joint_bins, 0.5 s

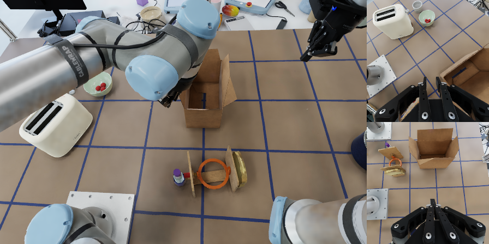R joints 75 -94 98 -91 -75 -104, 486 -301 312, 1 26 -97, 100 -3 0, 0. L joints -121 -89 -105 -79 109 -84, 368 101 258, 10 31 -95, 81 -58 -10, 30. Camera 1 -2 775, 49 10 -87, 6 -100 -8

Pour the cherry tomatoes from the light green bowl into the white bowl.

128 128 128 128 128 128 0 139 129 124 132 133 123 85
